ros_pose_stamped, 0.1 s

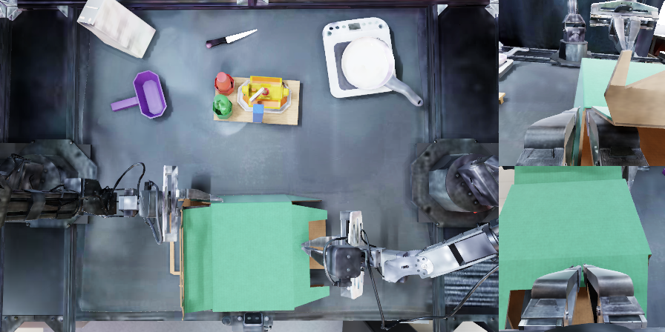R -126 -105 142, 0 79 -62, 100 -2 -2, 0. L -40 74 110, 0 -99 -11, -100 -1 8, 2. Camera 2 4 852, 4 1 -100, 0 -100 -1
right_pose: {position: {x: -0.1257, y: -0.1048, z: 0.1419}, orientation: {x: -0.645, y: -0.627, z: -0.305, w: 0.313}}
right_gripper: {position: 0.0000}
left_pose: {position: {x: -0.0401, y: 0.0745, z: 0.1099}, orientation: {x: 0.548, y: -0.507, z: 0.453, w: 0.488}}
left_gripper: {position: 0.0025}

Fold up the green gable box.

right_pose: {position: {x: -0.1247, y: -0.1111, z: 0.1392}, orientation: {x: -0.640, y: -0.630, z: -0.310, w: 0.312}}
left_pose: {position: {x: -0.0429, y: 0.0743, z: 0.1082}, orientation: {x: 0.544, y: -0.514, z: 0.457, w: 0.481}}
left_gripper: {position: 0.0000}
